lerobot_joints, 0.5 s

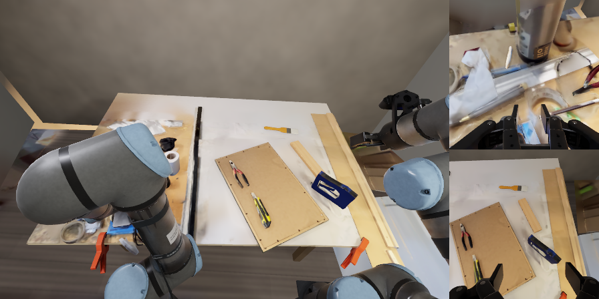R joints -72 -53 -112 -78 81 15, 372 -370 429, 48 -1 -88, 0 -100 1, 88. L joints -55 -101 -142 0 114 -39, 390 555 73, 10 58 -81, 99 -17 0, 37. Camera -86 56 899, 66 1 -75, 5 -100 3
{"right_j1.pos": -72.5, "right_j2.pos": -53.3, "right_j3.pos": -111.6, "right_j4.pos": -77.9, "right_j5.pos": 81.1, "right_j6.pos": 14.8, "right_grip.pos": 100, "left_j1.pos": -54.6, "left_j2.pos": -100.8, "left_j3.pos": -141.6, "left_j4.pos": 0.0, "left_j5.pos": 114.5, "left_j6.pos": -39.1, "left_grip.pos": 42}

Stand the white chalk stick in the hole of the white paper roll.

{"right_j1.pos": -72.5, "right_j2.pos": -53.3, "right_j3.pos": -111.6, "right_j4.pos": -77.9, "right_j5.pos": 81.1, "right_j6.pos": 14.8, "right_grip.pos": 100, "left_j1.pos": -38.0, "left_j2.pos": -111.3, "left_j3.pos": -141.7, "left_j4.pos": 19.7, "left_j5.pos": 107.3, "left_j6.pos": -21.9, "left_grip.pos": 41}
